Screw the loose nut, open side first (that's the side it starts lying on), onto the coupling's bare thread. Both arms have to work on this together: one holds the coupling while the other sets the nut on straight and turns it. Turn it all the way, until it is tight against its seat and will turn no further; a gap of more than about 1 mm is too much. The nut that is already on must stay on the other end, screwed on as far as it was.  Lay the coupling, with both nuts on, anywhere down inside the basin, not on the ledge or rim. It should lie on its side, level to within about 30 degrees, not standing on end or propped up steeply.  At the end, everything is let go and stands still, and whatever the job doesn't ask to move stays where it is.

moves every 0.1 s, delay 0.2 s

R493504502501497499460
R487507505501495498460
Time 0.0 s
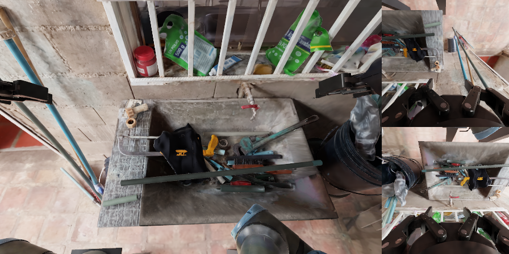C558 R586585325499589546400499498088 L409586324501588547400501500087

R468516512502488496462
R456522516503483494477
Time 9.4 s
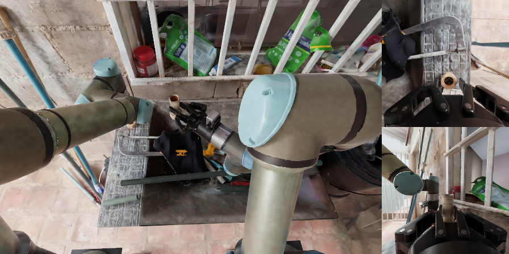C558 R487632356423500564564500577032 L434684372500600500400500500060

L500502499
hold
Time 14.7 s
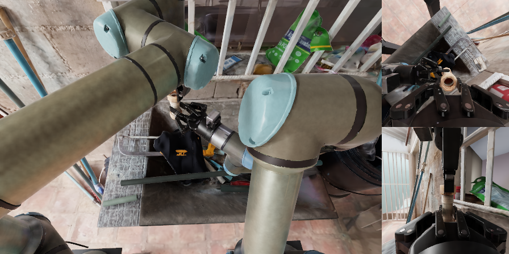C558 R487632356423500564564500577032 L488619355500600500423500564045

L500502500
L500502500
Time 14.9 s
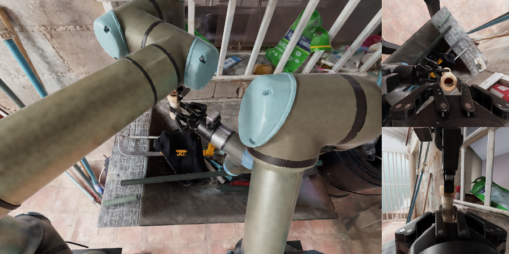C558 R487632356423500564564500577032 L488620355500600500423500564045

hold
L500501500
L500502500
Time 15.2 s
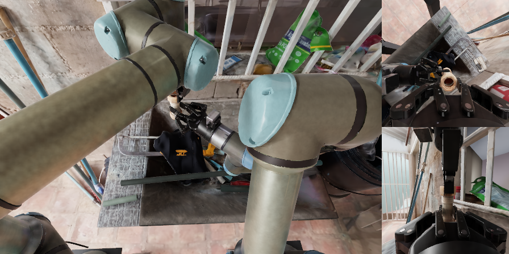C558 R487632356423500564564500577032 L488620355500600500423500564045

L500502500
hold
L500501501
L500502500
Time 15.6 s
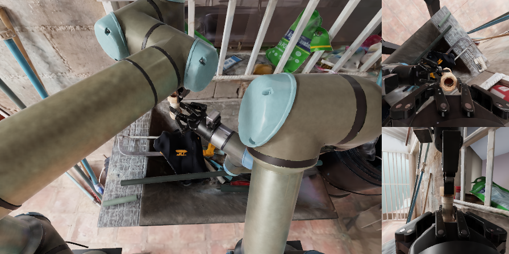C558 R487632356423500564564500577032 L488621355500600500423500564045

L500503500
hold
L500501500500509500490
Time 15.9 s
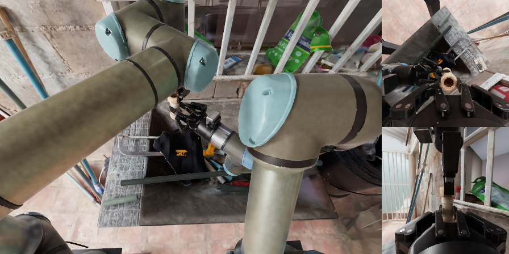C558 R487632356423500564564500577032 L488621355500600500423500564045

L500500500500518500490
L500500500500500500490
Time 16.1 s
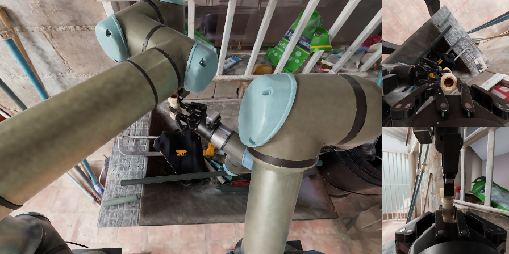C558 R487632356423500564564500577033 L488621355500600500424500565045

L500500500500500500490
L500499500500496500490
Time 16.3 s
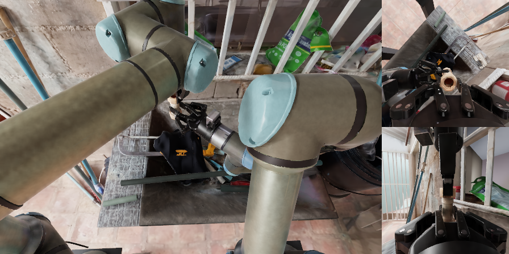C558 R487632356423500564564500577033 L488621355500600500432500573045

L500499500500507500490
hold
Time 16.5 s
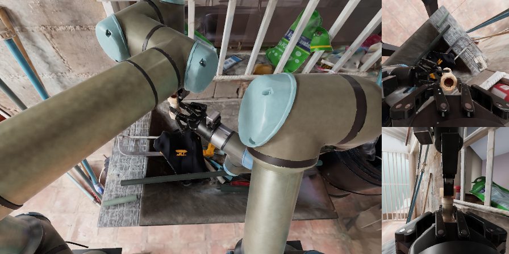C558 R487632356423500564564500577032 L488621355500600500427500569045

L500499500500509500490
L500500500500517500490
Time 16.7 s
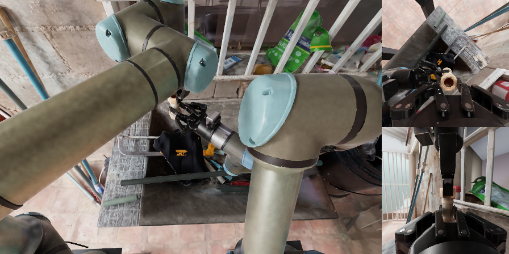C558 R487632356423500564564500577032 L488621355500600500429500571045

L500501500500524500490
L500501499500524500490
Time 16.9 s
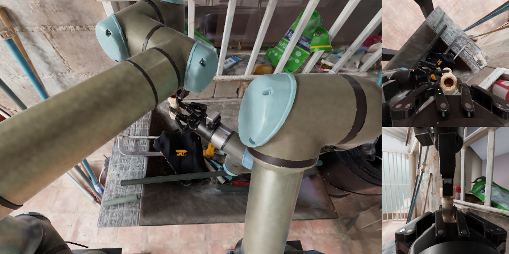C558 R487632356423500564564500577032 L488621355500600500436500577045

L500501499500525500490
L500501500500525500490
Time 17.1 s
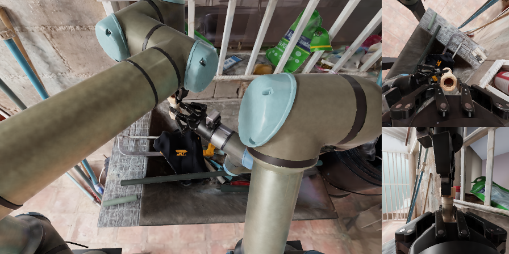C558 R487632356423500564564500577032 L488621355500600500445500584045

L500500500500525500490
L500501500500525500490
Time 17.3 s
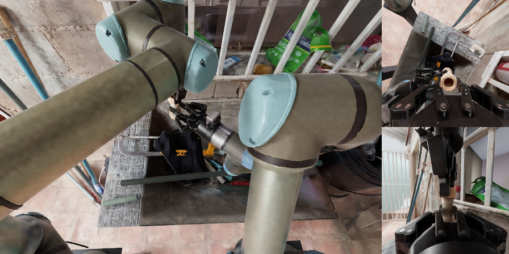C558 R487632356423500564564500577032 L488621355500600500462500593045

L500501500500525500490
L500502500500525500490
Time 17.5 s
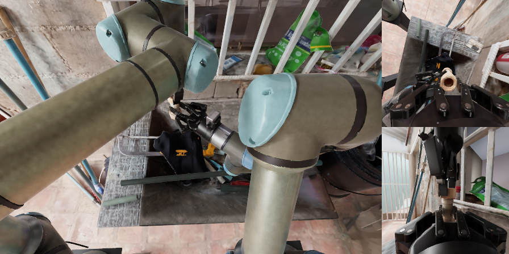C558 R487632356423500564564500577032 L488622355500600500477500597045

L500502500500525500490
L499502500500525500490
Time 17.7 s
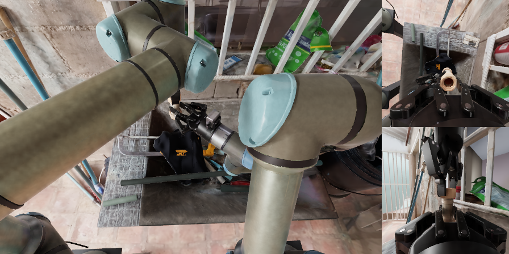C558 R487632356423500564564500577032 L488622355500600500493500600045

L499502500500525500490
L499502500500525500490
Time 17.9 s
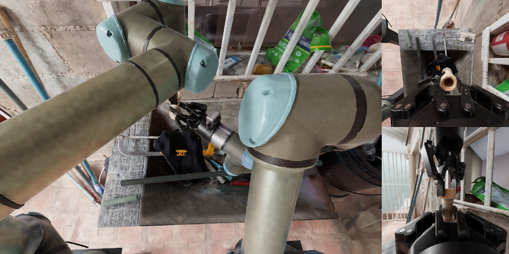C558 R487632356423500564564500577032 L488622355500600500509500600045

L500502500500525500490
L500502501500525500490
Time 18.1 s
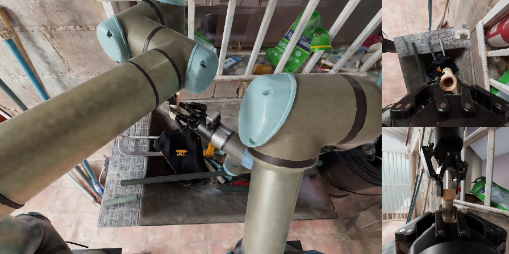C558 R487632356423500564564500577032 L488622355500600500520500598045

L500502501500525500490
L500502501500525500490
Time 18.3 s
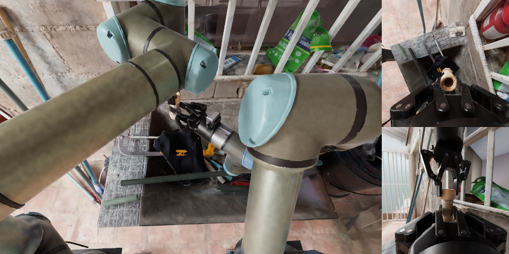C558 R487632356423500564564500577032 L488623355500600499535501594045

L500501501500525500490
L499501501501525500490
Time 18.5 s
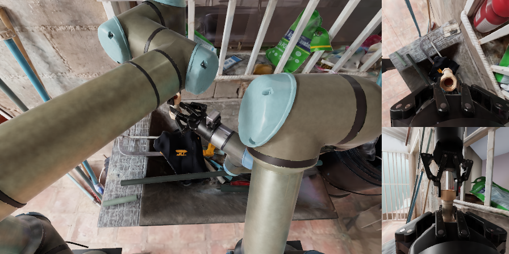C558 R487632356424500564564500576032 L488623355500600499549501587045

L499501500501525500490
L500501500501525500490
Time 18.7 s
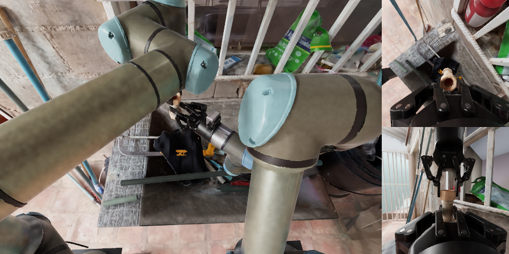C558 R487632356424500564564500576032 L488623355500600499565501576045

L500500500500525500490
L500500500500525500490
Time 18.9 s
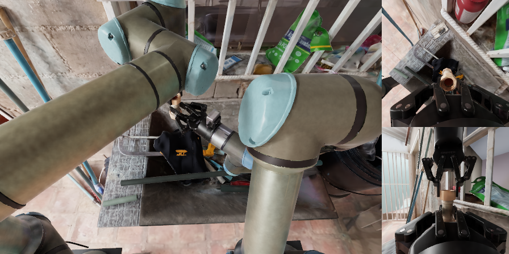C558 R487632356424500564564500576032 L488623355500600500576500564045

L500500500500526500490
L500500500500525500490
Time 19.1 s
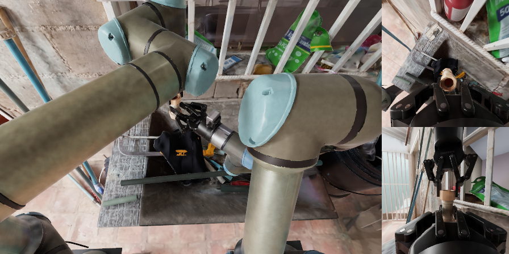C558 R487632356424500564564500576032 L488623355500600500583500555045

L500500500500525500490
L500500500500525500490
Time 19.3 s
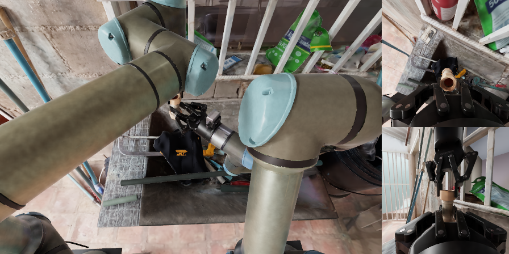C558 R487632356424500564564500576032 L488623355500600500593500537045

L500501500500525500490
L500502501500525500490
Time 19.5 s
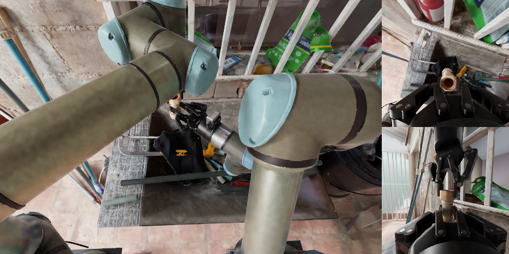C558 R487632356424500564564500576032 L488623355500600500597500523045

L500502501500525500490
L500502501500525500490
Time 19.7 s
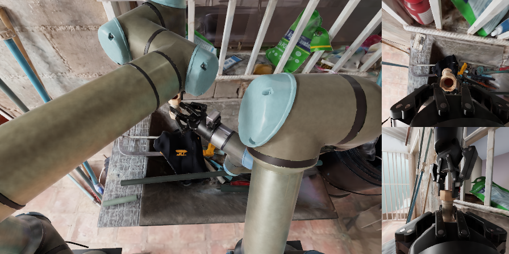C558 R487632356424500564564500576032 L488623355500600499600500507045

L500501501500525500490
L500502501500525500490
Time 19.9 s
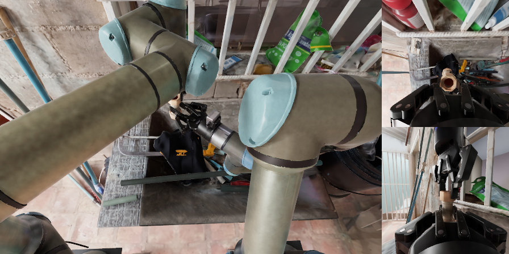C558 R487632356424500564564500576032 L488624355500600499600500491045

L500502501501525500490
L500501501501525500490
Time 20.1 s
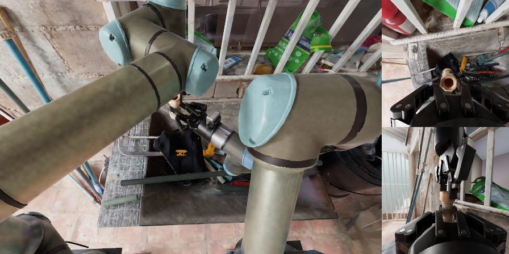C558 R487632356424500565565500576032 L488624355500600499597500476045

L500500501501525500490
L500500500500525500490
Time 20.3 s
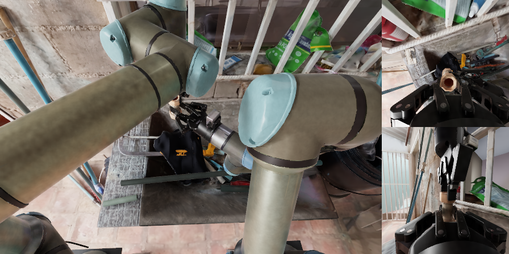C558 R487632356424500565565500576032 L488625355500600499594500465045

L501500500500525500490
L501500500500525500490
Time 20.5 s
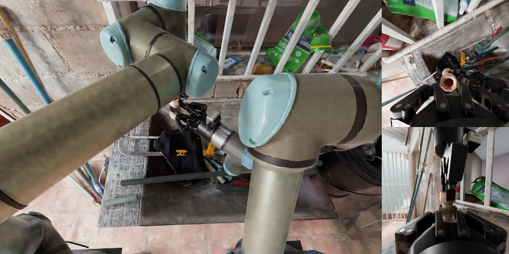C558 R487632356424500565565500576032 L488625355500600499585500447045

L501500500500526500490
L501500500500526499490
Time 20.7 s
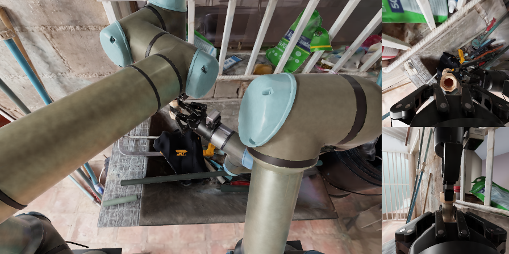C558 R487632356424500565565500576032 L488625355499600499578500438045

L501499500500525499490
L501499500500525499490
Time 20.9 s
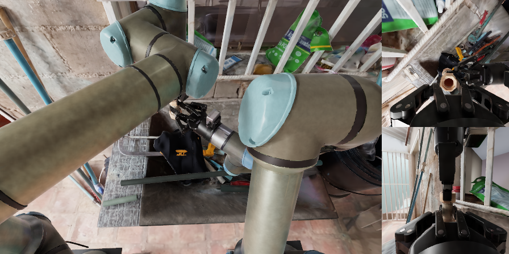C558 R487632356424500565565500576032 L488625355499600499564500423045

L500499500500525500490
L500499500500525500490
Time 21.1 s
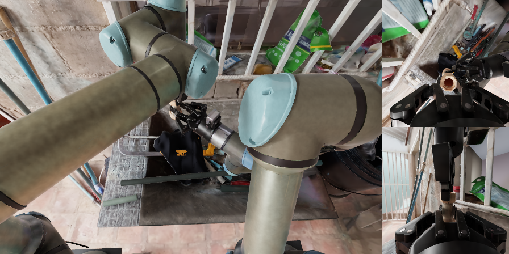C558 R487632356424500565565500576032 L488625355500600499552499414045

L500500500500525500490
L501500500500525500490
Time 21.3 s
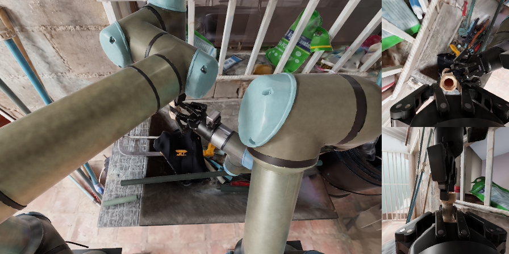C558 R487632356424500565565500576032 L488625355500600499537499407045

L501500500500525500490
L501500500500525500490
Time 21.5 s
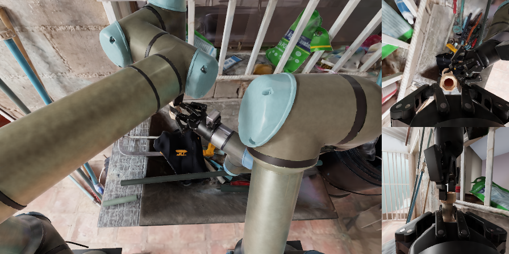C558 R487632356424500565565500576032 L488625355500600499522499403045

L500500500500500500490
L500500500500500500490
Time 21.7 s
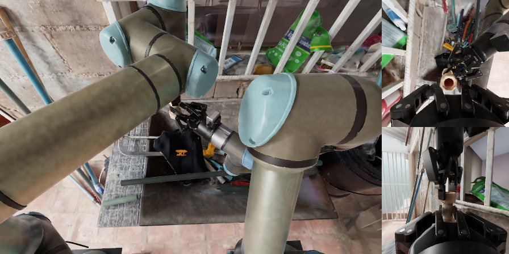C558 R487632356424500564564500576032 L488625355499600499507499400045

L499499500500496500490
L499499500500507500490
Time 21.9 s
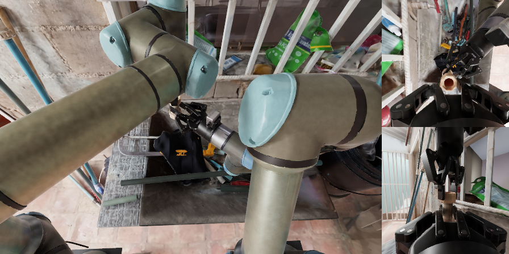C558 R487632356424500564564500576032 L488625355499600499509499400045

hold
L500499499500508500490
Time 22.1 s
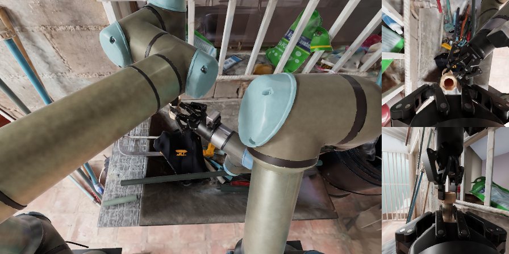C558 R487632356424500564564500576032 L488625355499600499507499400045

L501499499500517500490
L501499499500524500490
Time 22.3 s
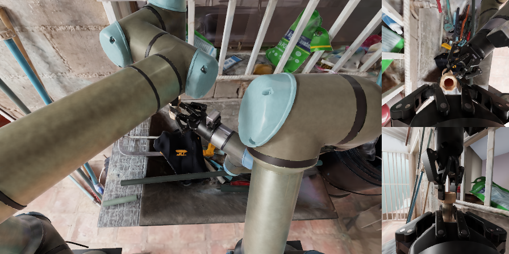C558 R487632356424500564564500576032 L488625355499600499506499400045

L500500500500500500490
L500500500500500500490
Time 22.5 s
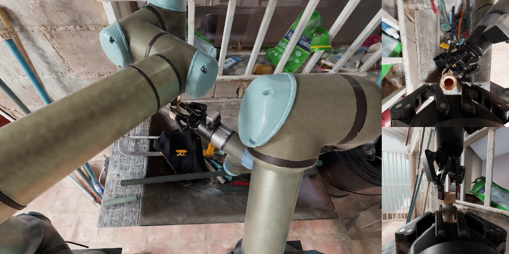C558 R487632356423500564564500577032 L488625356499600499495499400045

L499500500500497500490
L499500500500507500490
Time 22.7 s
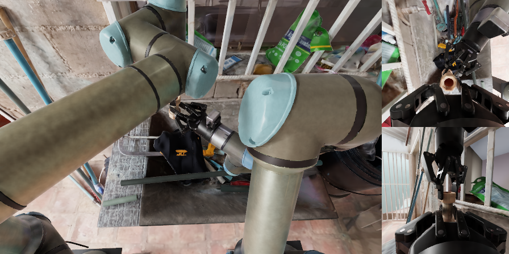C558 R487632356423500564564500577032 L488625356499600499492499400045

hold
hold
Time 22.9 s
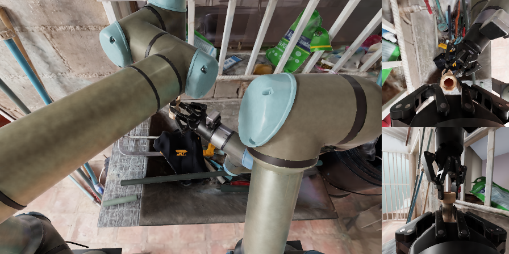C558 R487632356423500564564500577032 L488625356499600499491499400045

hold
L499500500500500500525
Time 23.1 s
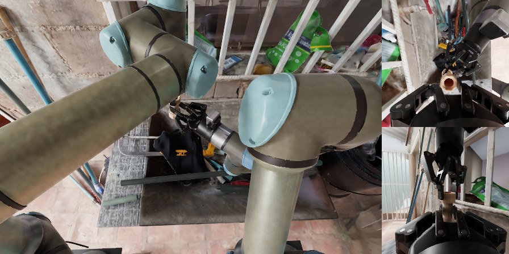C558 R487632356423500564564500577032 L488625356499600499491499400045

L499499500500500500525
L499499500500500500525
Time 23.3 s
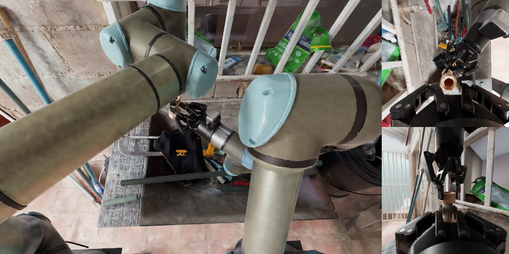C558 R487632356423500564564500577032 L488625356499600499491499400045

L500499500500500500518
L500496500500500500506
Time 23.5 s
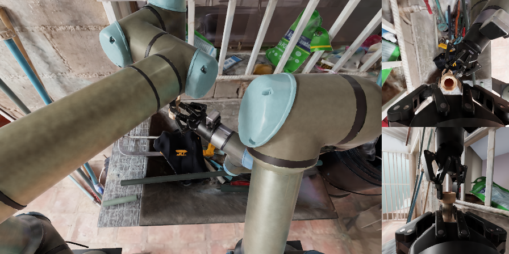C558 R487632356423500564564500577032 L487625356499600499491499400065

L500492500
L499482500
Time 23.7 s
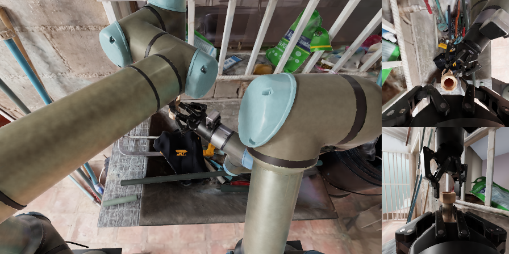C558 R487632356423500564564500577032 L487625356499600499491499400070

L498473499
R502502501499499498490 L491464495
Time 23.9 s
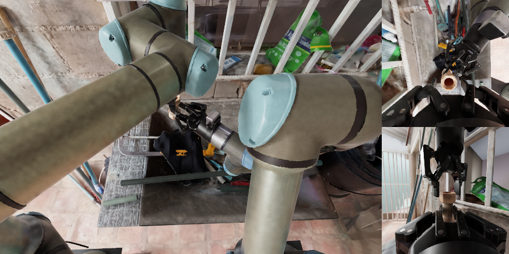C558 R487632356423500564564500577032 L487623356499600499491499400070

R504504501499499495490 L484462491
R511511502498498487490 L472464485
